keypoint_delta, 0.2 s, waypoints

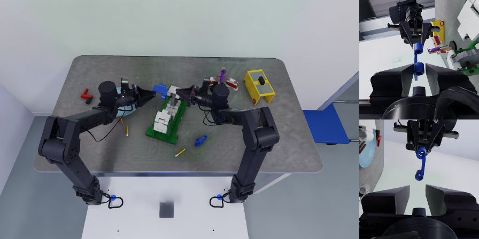R 9 694 567, -95 -7 31, -1 -97 -23, 24. L -101 691 549, 95 6 32, -11 98 15, 18. Camera 928, 2 85 52, 100 -2 0

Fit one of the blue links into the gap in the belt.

R490499496497491493502490497 L507504512503478495498503500
